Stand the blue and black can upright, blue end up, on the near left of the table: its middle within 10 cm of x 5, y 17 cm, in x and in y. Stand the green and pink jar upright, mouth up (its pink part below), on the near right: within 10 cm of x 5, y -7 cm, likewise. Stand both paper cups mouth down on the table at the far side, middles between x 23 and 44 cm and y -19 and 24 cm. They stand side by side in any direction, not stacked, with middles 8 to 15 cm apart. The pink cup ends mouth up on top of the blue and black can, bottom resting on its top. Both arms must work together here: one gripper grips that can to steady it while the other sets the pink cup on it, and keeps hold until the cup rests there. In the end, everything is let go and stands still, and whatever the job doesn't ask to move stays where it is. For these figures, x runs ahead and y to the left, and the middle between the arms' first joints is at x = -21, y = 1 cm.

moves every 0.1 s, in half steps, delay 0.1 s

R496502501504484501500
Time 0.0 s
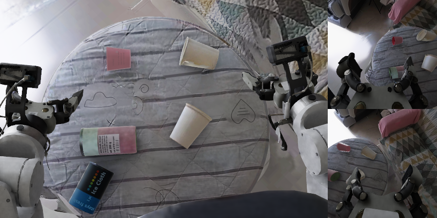C577 R558704326475556579595500530121e587701206 L443703312505559581600501492121e444696189

R491506505506468503500
R501514510506466501500
R502514516506468499500
R497514522507466497500
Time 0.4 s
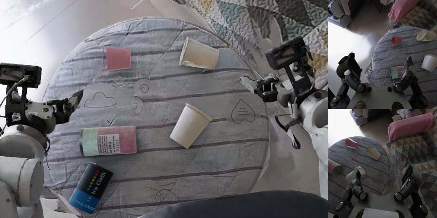C577 R555705327457552574586501550121e593699208 L443703312505559581600501492121e444696189

R492514525507466497500
R490518531505466495495
R481520532505466495495
R477524533503466492491
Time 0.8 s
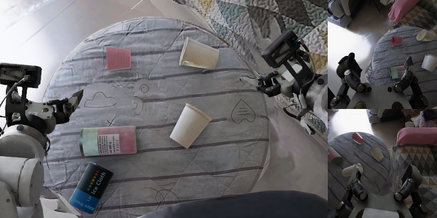C577 R551708331440550562570496571119e599697217 L443703312505559581600501492121e444696189

R471530534503464490494
R464536537502466488493
R462542537498468486495e522460588
R459546533494470483500e520454588
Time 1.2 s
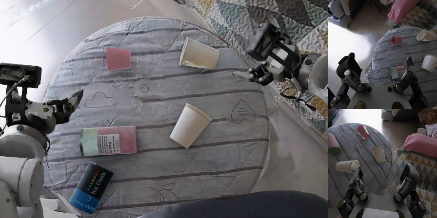C577 R544715337429554546549491587110e601693231 L443703312505559581600501492121e444696189

R472550526495474481500
R475538521496480487500
R476532513493488491500e497472546
R481528507493492491500e507472537
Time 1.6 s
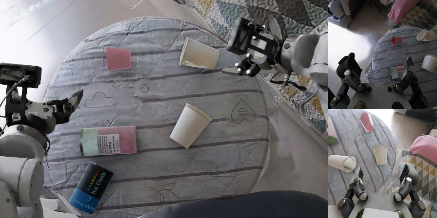C577 R537724342429563531533490594108e602686245 L443703312505559581600501492121e444696189

R491530505495492489500
R493522507497494493500
R489518505497494495500e505480523
R492514503e513474522
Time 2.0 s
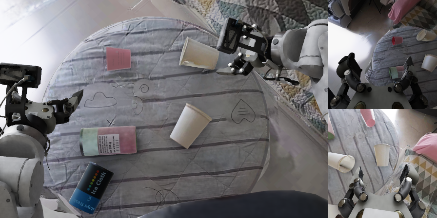C577 R535729342430567526527492596108e601682250 L443703312505559581600501492121e444696189

R502514502499496494500
R500514502497496495500
R495512503497496495500
R493512503e507478519
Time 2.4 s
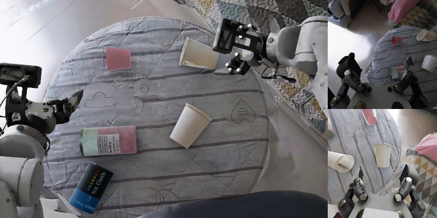C577 R534732343432569522524493597108e602679254 L443703312505559581600501492121e444696189

R496506501e512480514
R508506501
R504500503
R502500500
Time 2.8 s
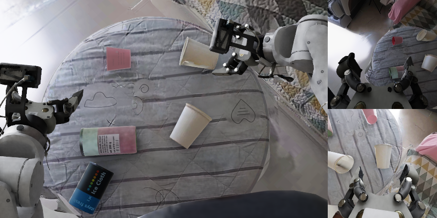C577 R533733343432570522523493597108e602677256 L443703312505559581600501492121e444696189

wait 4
R491530505
R485554508
R481562503
R486536502e487488518
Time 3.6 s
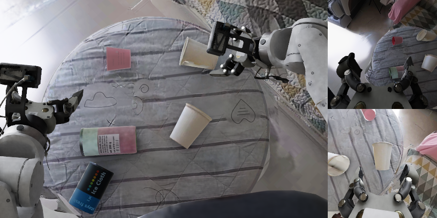C577 R532740344432570522524492597108e599677257 L443703312505559581600501492121e444696189

R488528502e491484519
R495530505
R495532503
R492524503
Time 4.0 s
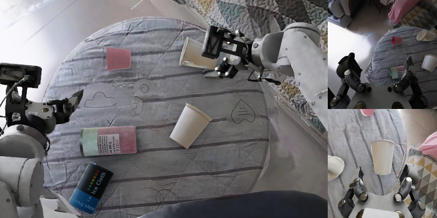C577 R530746345432570522523493597108e596676260 L443703312505559581600501492121e444696189

R494520501
R494516501
R494514501e492488515
R493512503e492486515
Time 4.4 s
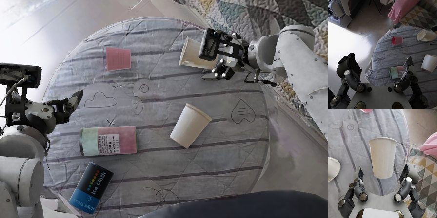C577 R528750345432570522524493597108e593676262 L443703312505559581600501492121e444696189

R500516502
R500512502
R496506499498500500460
R498502500500500500460
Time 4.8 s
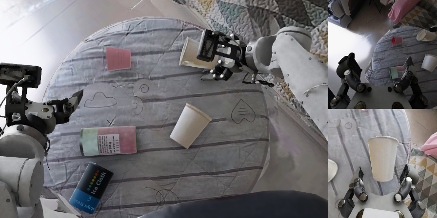C577 R528752346432570522524493597108e592674263 L443703312505559581600501492121e444696189

R498500500500498500460
R498500500500498500464e499492506
R500502500500500500476
R502502500500500498480
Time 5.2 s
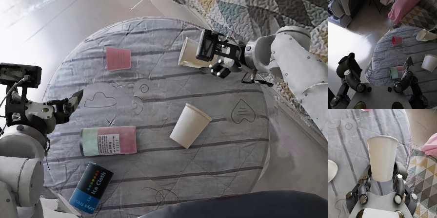C577 R527752346432570521523493597061e591674264 L443703312505559581600501492121e444696189

R502500500500500500480
R498500500500500500480
hold
hold
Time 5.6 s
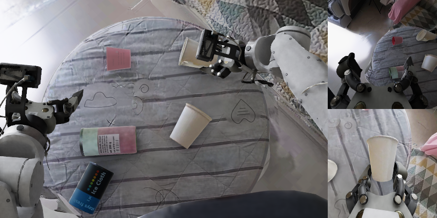C577 R527752346432570521523493597061e591673264 L443703312505559581600501492121e444696189

hold
R492480499508490489490
R482458499515482478490
R469448502520478477490
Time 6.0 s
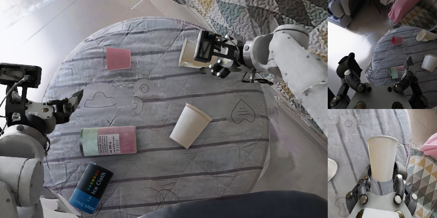C577 R527751346436574521519489598061e592672264 L443703312505559581600501492121e444696189

R465452503520478477490
R467460501520478475490
R469462504520476475490e497468524
R469466504520476475490e490464525
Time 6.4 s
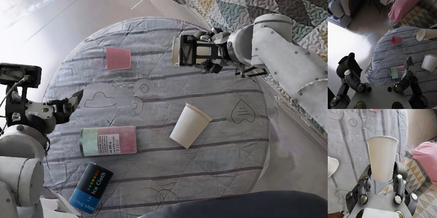C577 R521743346447582522500474597061e594669267 L443703312505559581600501492121e444696189

R473468506520478473490
R473472504520478473490
R473474502520476475490
R476476501518476474490
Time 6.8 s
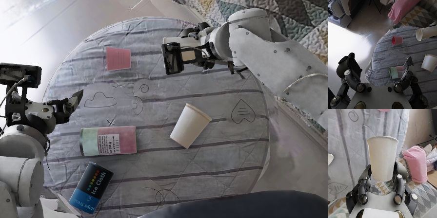C577 R518737347461588527478463590060e591663271 L443703312505559581600501492121e444696189

R477478503518478472490e479466521
R477480505520478473490e477462523
R481482505520478473490
R483484504520478473490
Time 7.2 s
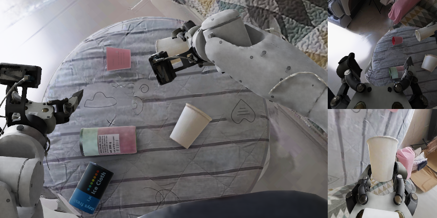C577 R514734348475591534457458580060e587658274 L443703312505559581600501492121e444696189

R482486501518478472490
R482490501518478472490
R481490503520478473490e469466516
R482494499518478472490e465462515
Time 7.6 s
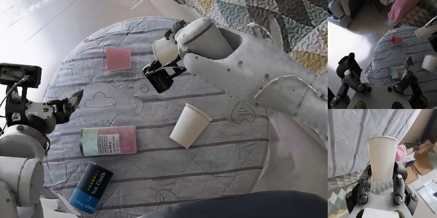C577 R512732349487589544438459566060e582655277 L443703312505559581600501492121e444696189

R485492504518478470490
R485496504518478470490
R484500502518480472490
R484504502518480472490
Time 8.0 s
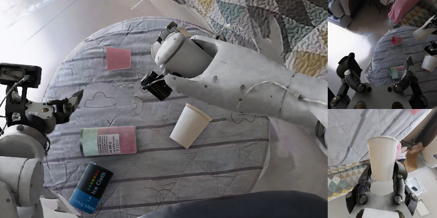C577 R510732349498584554421466550060e575650278 L443703312505559581600501492121e444696189

R482506501518480470490e449478505
R480510499518480470490e441476502
R477508503521478469490
R478514501518478470490
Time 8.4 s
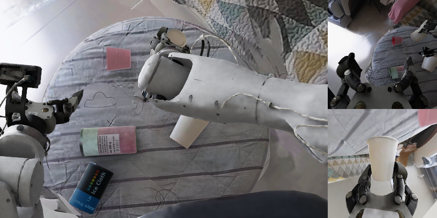C577 R507734350507576565409479535060e565648278 L443703312505559581600501492121e444696189

R478520497514482474490
R484518496508488483490
R486514496508490489490e463494493
R492514497506492489490e463492493
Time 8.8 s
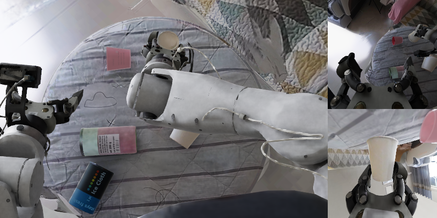C577 R504737350511568573403490523060e557650276 L443703312505559581600501492121e444696189

R492506501508492487490
R490508501507494491490
R492514497505494491490
R492516497503494490490
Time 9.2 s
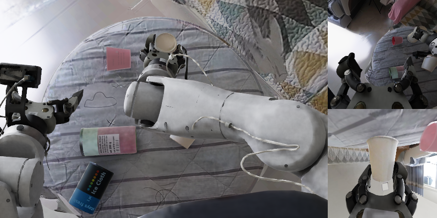C577 R503739350512563577402497518060e552650275 L443703312505559581600501492121e444696189

R494510497503496494490
R496504497
Re492494499
Re492492499
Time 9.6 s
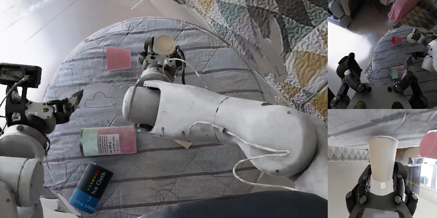C577 R503741350512562578401500516060e550651274 L443703312505559581600501492121e444696189

R496496501
R496496499
hold
hold
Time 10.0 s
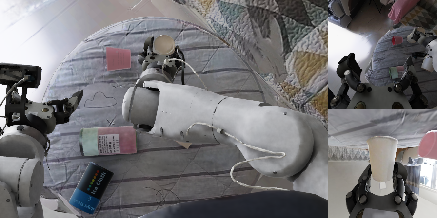C577 R503740350512561578401500516060e549651273 L443703312505559581600501492121e444696189

hold
R498504500
R498506500
R500510500
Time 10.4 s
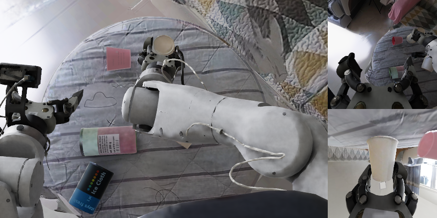C577 R502741350512561578401500516060e548651273 L443703312505559581600501492121e444696189

R500510498
R500510498
R500510500
R500510500
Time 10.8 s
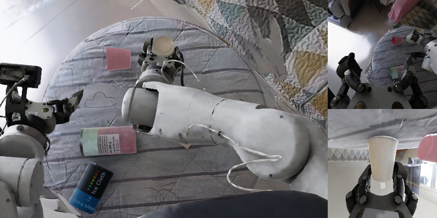C577 R502742350512561578401500516060e548652273 L443703312505559581600501492121e444696189

R500510498
R500510498
R500512498
R500500500
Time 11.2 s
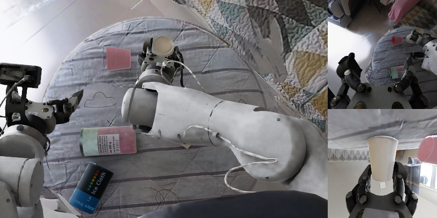C577 R502743350512561579401500516060e547653272 L443703312505559581600501492121e444696189

R500500500500500500490
hold
hold
hold
R500502500500500500538
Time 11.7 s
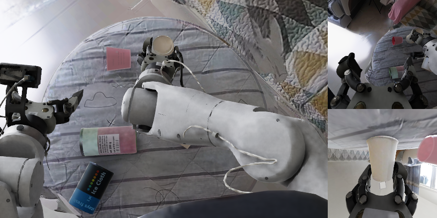C577 R502743351512561578401500515060e547653272 L443703312505559581600501492121e444696189

R500500500500500500538
R500500500500500500529
R500500500500500500510
hold
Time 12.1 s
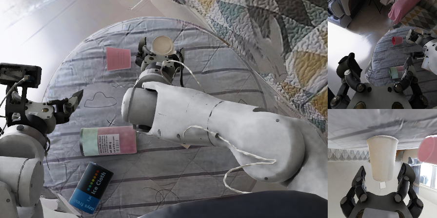C577 R502743351512561579401500516096e547653272 L443703312505559581600501492121e444696189

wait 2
R499478480
R495458461
R501444439493500503500
R511438425490500503500
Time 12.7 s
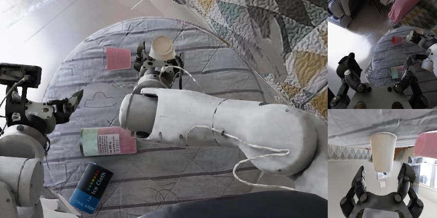C577 R502738344513561578401500516096e550648275 L443703312505559581600501492121e444696189

R520452428487502504507e539430524
R524468435487504506507e526434516
R528470443491504505500
R517482466493504503500
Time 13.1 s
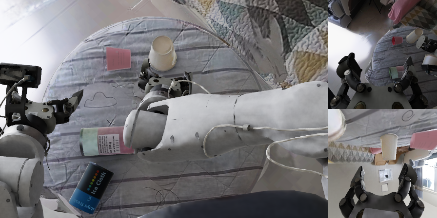C577 R506730329513568572402499519102e558637279 L443703312505559581600501492121e444696189

R518490462491506505508e508464503
R524490445489510508508e512456504
R527486437487510508506
R518490462491506505500
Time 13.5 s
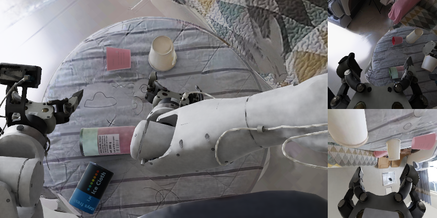C577 R510728319513574566403496525110e561630280 L443703312505559581600501492121e444696189

R516496460491508507500
R522500443484516512500e520478503
R521502438484514512500e520478501
R517502452486514510500
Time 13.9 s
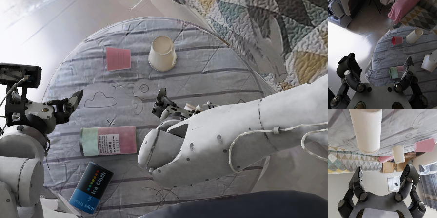C577 R514728308514581557406492534111e566627281 L443703312505559581600501492121e444696189

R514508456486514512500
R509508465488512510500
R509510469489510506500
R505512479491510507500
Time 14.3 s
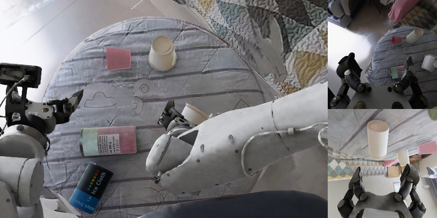C577 R517729300512587548410489543111e570627281 L443703312505559581600501492121e444696189

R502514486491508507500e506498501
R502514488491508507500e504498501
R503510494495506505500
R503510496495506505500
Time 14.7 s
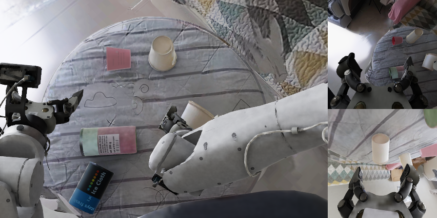C577 R517732296511590542413487549111e571627281 L443703312505559581600501492121e444696189

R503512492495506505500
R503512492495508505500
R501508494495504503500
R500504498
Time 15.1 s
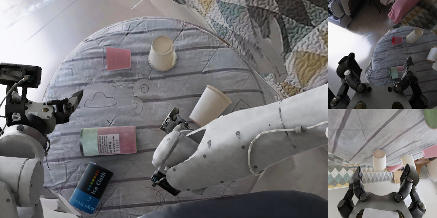C577 R517734295509592539416486552111e573629281 L443703312505559581600501492121e444696189

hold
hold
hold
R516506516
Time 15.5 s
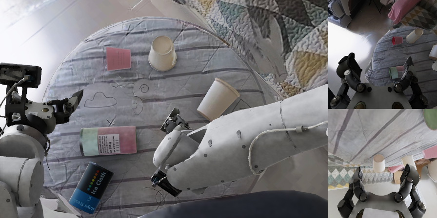C577 R517735295509592538416486553111e574629281 L443703312505559581600501492121e444696189

R534512533
R550518546502504500500
R551520552504506501500
R541516540502506500500
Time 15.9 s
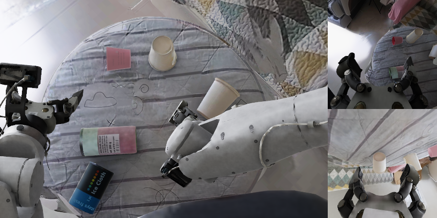C577 R523737301508592539416485553111e579629281 L443703312505559581600501492121e444696189

R539524538502506502500
R538532542503508505500
R541534538504510503500
R525520522502506502500e521520497
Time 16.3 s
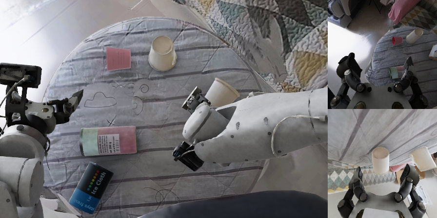C577 R531742310508591540419482556111e584631281 L443703312505559581600501492121e444696189

R514522514e515522496
R508526515
R510526514500502500500
R508520511
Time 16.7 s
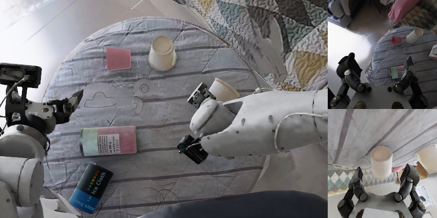C577 R534747313507591541421481558111e586635280 L443703312505559581600501492121e444696189

R505518507502502500500
R503514507
R505514505
R503512507
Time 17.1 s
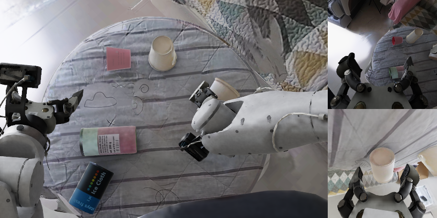C577 R535750315508591542421480558111e585638280 L443703312505559581600501492121e444696189

R503512507
R501508504
R502504502500500502460
R500504502500500502460
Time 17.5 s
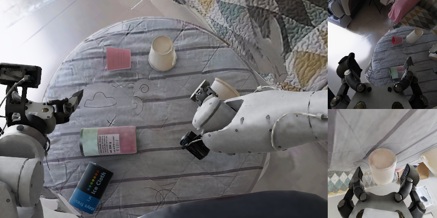C577 R535752316507591541421480558105e585639280 L443703312505559581600501492121e444696189

R502502500500500500460
R502502500500500500465
R500500500500500500477
R500500500500500500478
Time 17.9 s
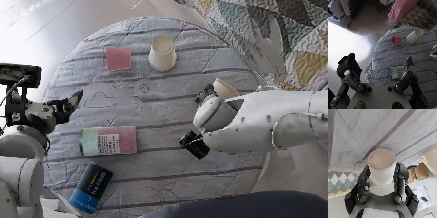C577 R535752316507591541421479558068e586638280 L443703312505559581600501492121e444696189

R492478503496508512478
R483456506491514523490
R476446515490516531490
R473452518491518531490
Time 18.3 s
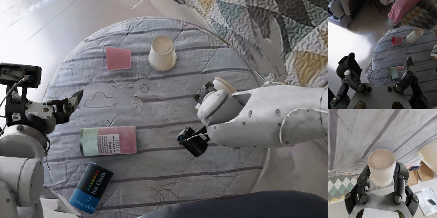C577 R533748316499593537428474564068e590636279 L443703312505559581600501492121e444696189

R475462517491520531490
R476466513489518533490
R480472513489518533490
R482474514491518533490
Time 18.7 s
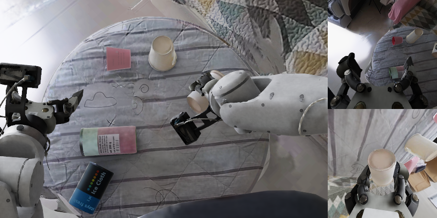C577 R527741318482594530444465575068e598634277 L443703312505559581600501492121e444696189

R484480512489518533490e543520480
R488484510490520531490e541524480
R491488509490520531490
R491490509489518533490
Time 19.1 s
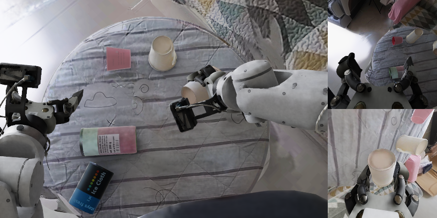C577 R523736320464589527463459584068e606637274 L443703312505559581600501492121e444696189

R493494509489518533490
R495496509490518531490
R495498507488518531490
R495498509487518533490
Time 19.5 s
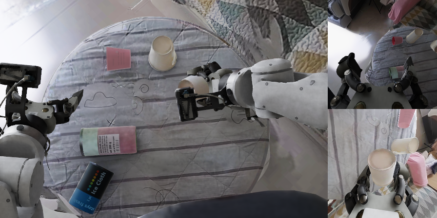C577 R520735322446580526483460590068e611641270 L443703312505559581600501492121e444696189

R497500510489518533490
R499504508490516531490
R499506506490516531490
R497506508489518533490e511542477
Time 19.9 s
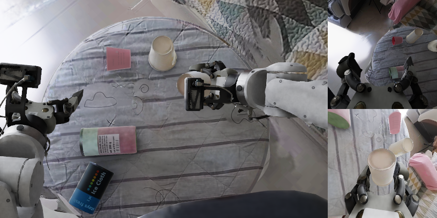C577 R519734323431567527503466594068e614647267 L443703312505559581600501492121e444696189

R497510506487516533490e507544479
R499514506487516533490
R497516508488516531490
R495516507488516531490
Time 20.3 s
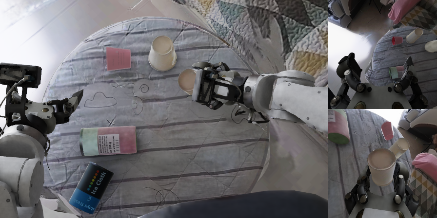C577 R517735325420551530521476595068e615655263 L443703312505559581600501492121e444696189

R491518505487516533490
R493522505488514531490
R496520501492508517490
R496516501497506510490
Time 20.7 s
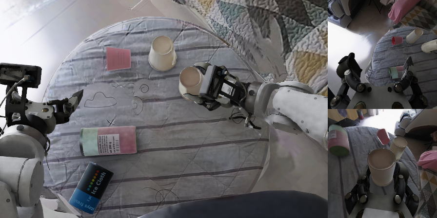C577 R516738326414536535534490594068e612662261 L443703312505559581600501492121e444696189

R493510503496506512490
R496514501494506513490
R496514501494506513490
R496516501496506512490
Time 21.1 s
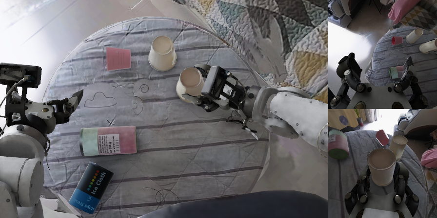C577 R516741326412529538538496592068e609666261 L443703312505559581600501492121e444696189

R496512501497504510490
R498506500
hold
hold
